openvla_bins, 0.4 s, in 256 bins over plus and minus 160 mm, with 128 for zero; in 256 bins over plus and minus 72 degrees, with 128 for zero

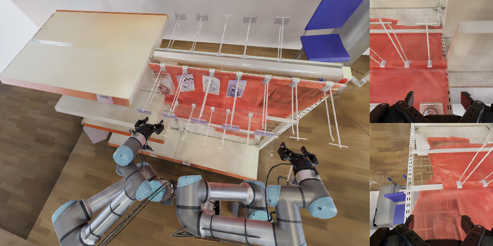R 520 109 756, 22 -58 79, -97 -20 12, 88. L -170 -19 893, 30 -54 79, -95 -20 22, 88. Camera 1763, -12 -40 -91

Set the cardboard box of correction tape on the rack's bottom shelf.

176 126 157 153 90 147 255 128 128 128 128 128 128 255
